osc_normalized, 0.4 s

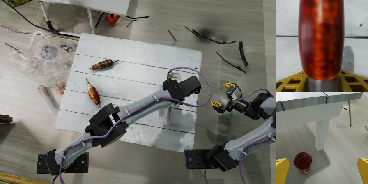R 294 -406 -33, 63 65 -42, 75 -65 12, 92. L 276 -152 26, 26 -8 -96, -16 -99 4, 29. Camera 60 6 874, 27 -2 -96, -3 -100 1

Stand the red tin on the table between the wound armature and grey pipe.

[0.037, 0.121, -0.260, 0.157, -0.066, 0.039, -1.00, -0.100, 0.005, 0.096, -0.001, 0.040, 0.030, -0.20]
